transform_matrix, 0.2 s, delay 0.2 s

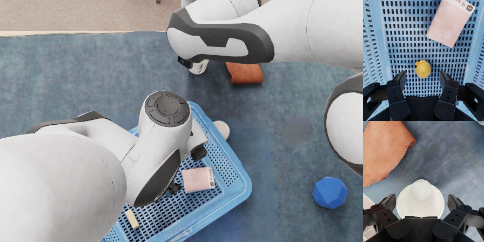R 575 38 75, -2 -2 -100, -86 51 1, 85. L 244 96 66, -13 9 -99, -78 -63 4, 55. Camera 81 20 891, 35 5 -94, 13 -99 0
right matrix: -0.514 -0.858 -0.023 0.575 -0.857 0.514 -0.018 0.038 0.027 0.011 -1.000 0.075; gripper: 0.085
left matrix: 0.619 -0.775 -0.125 0.244 -0.771 -0.630 0.088 0.096 -0.147 0.042 -0.988 0.066; gripper: 0.055

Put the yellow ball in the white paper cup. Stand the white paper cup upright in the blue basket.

right matrix: -0.514 -0.858 0.001 0.578 -0.858 0.514 0.004 0.041 -0.004 0.001 -1.000 0.057
left matrix: 0.621 -0.775 -0.119 0.243 -0.772 -0.631 0.078 0.096 -0.136 0.043 -0.990 0.047
